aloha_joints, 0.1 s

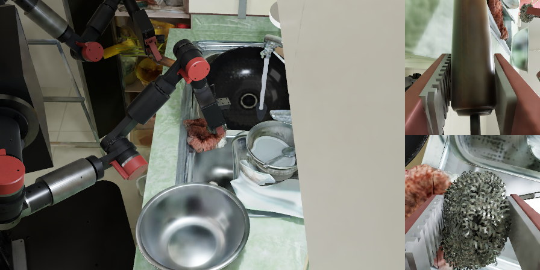R joints 163 -119 -79 -59 -27 113 8, 528 -120 82, 31 1 -95, -3 -100 -2, 35. L joints -126 -97 53 -89 -53 126 -5, 458 279 36, 15 -92 -35, -10 -37 92, 22. Camera 182 -1050 1076, 21 66 -72, 95 -31 0
[-2.198, -1.690, 0.919, -1.554, -0.918, 2.197, -0.095, 0.31, 2.848, -2.074, -1.371, -1.036, -0.477, 1.969, 0.142, 0.50]

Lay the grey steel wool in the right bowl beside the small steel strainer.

[-2.224, -1.713, 0.919, -1.568, -0.878, 2.205, -0.212, 0.00, 2.866, -2.024, -1.345, -1.073, -0.540, 2.154, 0.175, 0.15]
